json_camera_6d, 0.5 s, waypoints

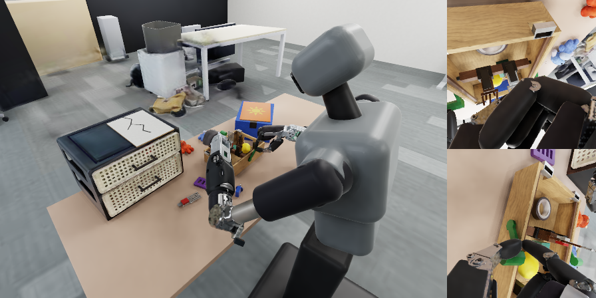R 136 2 987, -68 59 44, -70 -70 -14, 0, tips 24 38 155, 9 47 145, -2 34 79, -16 33 80, -26 24 71. L -5 -33 984, 18 13 97, -79 -57 22, 0, tips -24 39 155, -10 47 144, 2 34 81, 17 33 81, 27 23 72. Camera 679, 0 -81 -59
{"right": {"position": [0.136, 0.002, 0.987], "rotation": [-0.227, 0.400, -0.888, -0.702, -0.700, -0.136], "gripper": 0.000, "thumb": [0.024, 0.038, 0.155], "index": [0.009, 0.047, 0.145], "middle": [-0.002, 0.034, 0.079], "ring": [-0.016, 0.033, 0.080], "little": [-0.026, 0.024, 0.071]}, "left": {"position": [-0.005, -0.033, 0.984], "rotation": [-0.588, 0.809, -0.003, -0.789, -0.572, 0.225], "gripper": 0.000, "thumb": [-0.024, 0.039, 0.155], "index": [-0.010, 0.047, 0.144], "middle": [0.002, 0.034, 0.081], "ring": [0.017, 0.033, 0.081], "little": [0.027, 0.023, 0.072]}}

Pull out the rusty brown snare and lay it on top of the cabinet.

{"right": {"position": [0.136, 0.002, 0.986], "rotation": [-0.229, 0.401, -0.887, -0.702, -0.700, -0.135], "gripper": 0.000, "thumb": [0.024, 0.038, 0.155], "index": [0.009, 0.046, 0.145], "middle": [-0.002, 0.034, 0.079], "ring": [-0.016, 0.033, 0.080], "little": [-0.026, 0.024, 0.071]}, "left": {"position": [0.053, -0.012, 0.999], "rotation": [-0.453, 0.891, 0.022, -0.756, -0.397, 0.521], "gripper": 0.000, "thumb": [-0.024, 0.038, 0.155], "index": [-0.010, 0.047, 0.144], "middle": [0.002, 0.034, 0.081], "ring": [0.017, 0.033, 0.081], "little": [0.027, 0.023, 0.072]}}
